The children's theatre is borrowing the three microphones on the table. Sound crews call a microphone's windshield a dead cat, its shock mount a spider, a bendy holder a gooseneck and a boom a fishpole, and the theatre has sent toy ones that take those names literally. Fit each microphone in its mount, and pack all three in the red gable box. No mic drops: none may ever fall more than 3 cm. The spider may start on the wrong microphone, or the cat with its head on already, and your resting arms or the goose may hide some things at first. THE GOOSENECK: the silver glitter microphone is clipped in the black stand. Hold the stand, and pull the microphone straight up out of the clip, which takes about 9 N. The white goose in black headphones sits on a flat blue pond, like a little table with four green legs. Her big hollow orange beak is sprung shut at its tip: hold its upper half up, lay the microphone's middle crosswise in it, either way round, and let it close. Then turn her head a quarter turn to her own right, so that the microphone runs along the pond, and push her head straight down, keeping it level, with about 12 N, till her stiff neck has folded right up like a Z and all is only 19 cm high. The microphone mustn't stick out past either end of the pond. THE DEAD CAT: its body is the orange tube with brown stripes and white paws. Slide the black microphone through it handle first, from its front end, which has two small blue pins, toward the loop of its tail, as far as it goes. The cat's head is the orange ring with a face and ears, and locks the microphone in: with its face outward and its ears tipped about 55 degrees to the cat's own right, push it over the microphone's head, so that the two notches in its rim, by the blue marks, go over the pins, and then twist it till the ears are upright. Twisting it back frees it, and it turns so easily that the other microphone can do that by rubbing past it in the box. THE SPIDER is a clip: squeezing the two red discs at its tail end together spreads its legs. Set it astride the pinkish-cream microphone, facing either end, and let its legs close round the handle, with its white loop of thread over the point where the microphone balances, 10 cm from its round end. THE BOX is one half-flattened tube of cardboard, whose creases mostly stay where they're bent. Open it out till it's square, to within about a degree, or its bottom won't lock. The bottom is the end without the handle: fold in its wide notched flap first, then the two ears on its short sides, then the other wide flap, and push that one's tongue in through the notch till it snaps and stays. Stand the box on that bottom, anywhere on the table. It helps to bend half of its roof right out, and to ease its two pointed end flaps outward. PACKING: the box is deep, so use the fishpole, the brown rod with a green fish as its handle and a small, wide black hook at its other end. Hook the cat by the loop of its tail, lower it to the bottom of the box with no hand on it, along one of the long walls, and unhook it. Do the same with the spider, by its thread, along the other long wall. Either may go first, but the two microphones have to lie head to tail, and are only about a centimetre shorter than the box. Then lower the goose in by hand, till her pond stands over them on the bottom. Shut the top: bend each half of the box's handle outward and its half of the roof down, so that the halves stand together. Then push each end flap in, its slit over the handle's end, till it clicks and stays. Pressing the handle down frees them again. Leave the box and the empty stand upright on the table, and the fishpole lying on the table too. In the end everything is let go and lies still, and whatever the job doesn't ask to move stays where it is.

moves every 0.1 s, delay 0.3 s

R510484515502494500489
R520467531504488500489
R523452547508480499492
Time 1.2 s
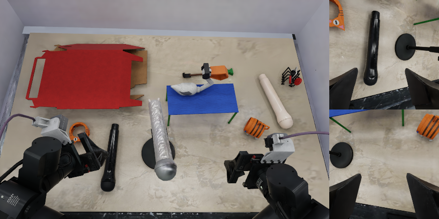C565 R559677292481553583597525506087 L456683298532565569586450506086

R506438554514465500500
R483437554519450499500
R480439553521450499500
R480444547521454500500
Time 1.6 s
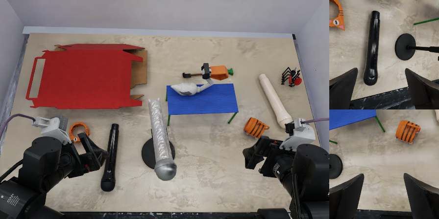C565 R572674301489558581597525495076 L456683298532565569586450506086

R481448542519458501500
R480454538518461501500
R479457535517463501500
R481467522514472501500
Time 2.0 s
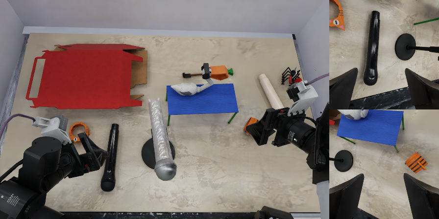C565 R571662317456552573590528534076 L456683298532565569586450506086

R478471520513473502500
R475473519512472502500
R468470526512468502500
R464473529512466503500
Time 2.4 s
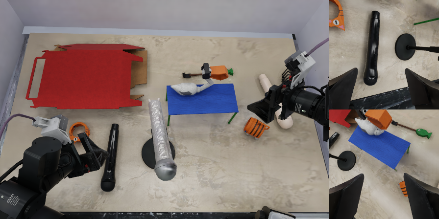C565 R569654330437545563577523560076 L456683298532565569586450506086

R460479524511466503500
R459481520511467504500
R457483516510468504500
R457485511509470505500
